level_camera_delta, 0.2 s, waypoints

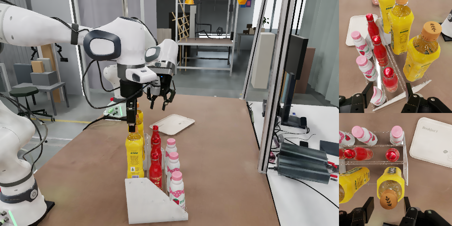R -130 374 761, -4 100 -1, 9 0 -100, 54. L -57 425 1061, -20 79 -58, -95 -1 31, 56. Camera 778, 0 39 92, 100 0 0

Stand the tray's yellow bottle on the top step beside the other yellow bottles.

R494472500500501498501 L500500500500500500499
